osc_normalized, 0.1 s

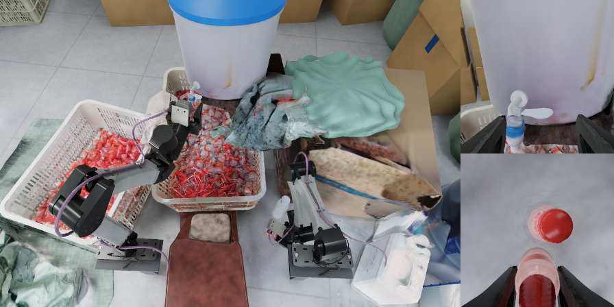R 135 -240 71, 15 35 -93, 91 -41 -1, 30. L 409 125 653, 95 -28 13, -29 -96 -1, 52. Camera -164 -1 1324, 50 0 -86, 3 -100 2

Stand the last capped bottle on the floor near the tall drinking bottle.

[0.000, 0.000, 0.000, 0.000, 0.000, 0.000, 1.00, 0.001, -0.002, 0.002, -0.005, 0.002, 0.002, -0.16]
